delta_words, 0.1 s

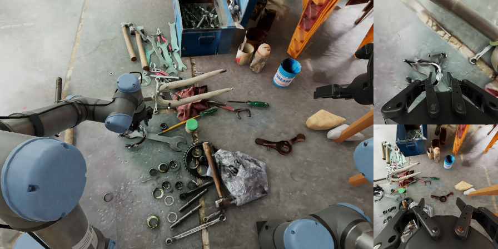R 433 492 368, -2 88 48, 100 1 1, 87. L -172 879 459, 0 100 -1, 73 0 68, 42. Camera 880, 3 88 47, 100 -4 0

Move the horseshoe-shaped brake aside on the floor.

L down 4 tipaway 0 close 1
